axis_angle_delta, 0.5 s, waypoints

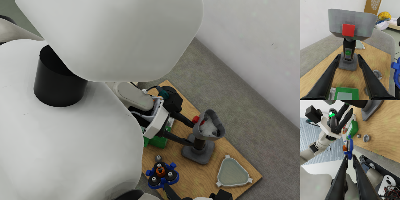R 145 -78 99, 23 91 -35, 4 -36 -93, 7. L 279 0 76, 53 -76 -38, -81 -58 5, 45. Camera -46 -261 819, 34 44 -83, 79 -61 0

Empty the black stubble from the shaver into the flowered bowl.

right position: -0.4 0.2 -0.2; rotation: 0.56 0.82 0.11 3.0; gripper: 0.0
left position: 0.1 -0.1 -0.2; rotation: 0.46 -0.80 -0.38 2.7; gripper: 4.5
